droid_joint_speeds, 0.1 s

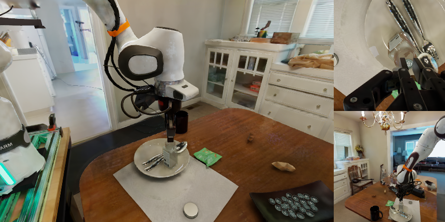R joints -13 12 2 -141 -1 155 9, 475 -94 137, 0 0 -100, 35 94 0, 16. Camera 285 -527 485, 34 82 -46, 92 -39 -2

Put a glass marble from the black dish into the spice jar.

[0.00, 0.00, 0.00, 0.00, 0.00, -0.01, 0.00, 1.00]
